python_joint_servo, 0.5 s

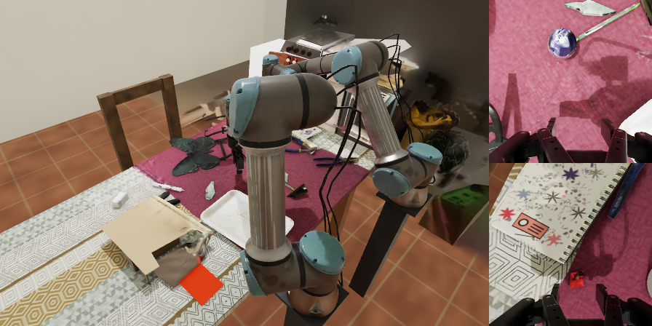R joints 83 -49 74 -116 -90 -38, 747 -269 58, 0 0 -100, -51 86 0, 54. L joints 58 -72 110 -127 -90 -92, 531 131 71, -1 0 -100, -87 49 0, 65. Camera -199 759 875, 57 -52 -63, -67 -74 0
right.servo_j([1.440, -0.847, 1.292, -2.017, -1.575, -0.660])
right.gripper.move(0.054)
left.servo_j([1.010, -1.258, 1.911, -2.225, -1.574, -1.606])
left.gripper.move(0.065)

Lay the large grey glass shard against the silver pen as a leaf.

left.servo_j([1.139, -1.245, 1.924, -2.250, -1.574, -2.279])
